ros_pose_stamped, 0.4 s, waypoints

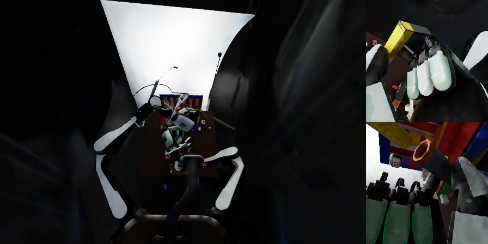R 487 1 109, 67 -13 -73, -58 -71 -41, 20, tips 47 94 67, 47 49 71, 21 76 6, 35 74 -11, 48 72 -25. L 471 -92 300, 60 -42 -68, -72 -65 -23, 14, tips 31 -90 71, 31 -49 73, 20 -73 13, 36 -71 1, 49 -73 -16. Camera -101 -20 1123, 54 0 -84, 0 -100 1
right_pose: {position: {x: 0.4867, y: 0.0008, z: 0.1086}, orientation: {x: -0.851, y: 0.374, z: -0.359, w: 0.081}}
right_gripper: {position: 0.0200}
right_thumb: {thumb_x: 0.0469, thumb_y: 0.0944, thumb_z: 0.0665}
right_index: {index_x: 0.0472, index_y: 0.0493, index_z: 0.0713}
right_middle: {middle_x: 0.0215, middle_y: 0.0760, middle_z: 0.0056}
right_ring: {ring_x: 0.0346, ring_y: 0.0735, ring_z: -0.0105}
right_little: {little_x: 0.0481, little_y: 0.0725, little_z: -0.0250}
left_pose: {position: {x: 0.4709, y: -0.0924, z: 0.2996}, orientation: {x: 0.820, y: -0.412, z: 0.394, w: 0.055}}
left_gripper: {position: 0.0138}
left_thumb: {thumb_x: 0.0310, thumb_y: -0.0900, thumb_z: 0.0711}
left_index: {index_x: 0.0313, index_y: -0.0487, index_z: 0.0733}
left_middle: {middle_x: 0.0199, middle_y: -0.0730, middle_z: 0.0134}
left_ring: {ring_x: 0.0358, ring_y: -0.0715, ring_z: 0.0013}
left_little: {little_x: 0.0489, little_y: -0.0729, little_z: -0.0158}

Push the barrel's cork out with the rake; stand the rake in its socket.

right_pose: {position: {x: 0.4899, y: 0.0054, z: 0.1080}, orientation: {x: -0.850, y: 0.363, z: -0.375, w: 0.075}}
right_gripper: {position: 0.0000}
right_thumb: {thumb_x: 0.0470, thumb_y: 0.0944, thumb_z: 0.0664}
right_index: {index_x: 0.0472, index_y: 0.0493, index_z: 0.0712}
left_pose: {position: {x: 0.4709, y: -0.0924, z: 0.2994}, orientation: {x: 0.820, y: -0.412, z: 0.394, w: 0.055}}
left_gripper: {position: 0.0000}
left_thumb: {thumb_x: 0.0310, thumb_y: -0.0903, thumb_z: 0.0712}
left_index: {index_x: 0.0313, index_y: -0.0480, index_z: 0.0736}
